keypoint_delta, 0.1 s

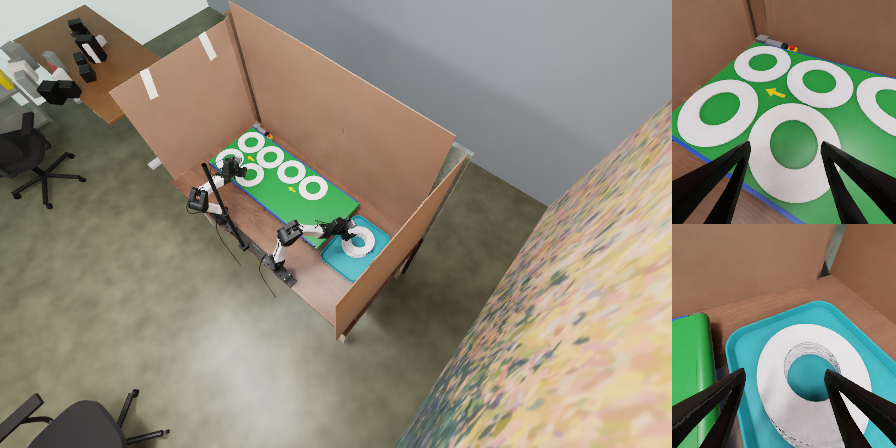R 102 1885 919, 75 59 31, 39 -1 -92, 80. L -638 1824 1352, 21 60 77, 96 0 -27, 72. Camera 2001, 0 89 45, 100 0 0

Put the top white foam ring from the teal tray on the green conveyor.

R521512470497503502498506492 L490490481506493504497493506
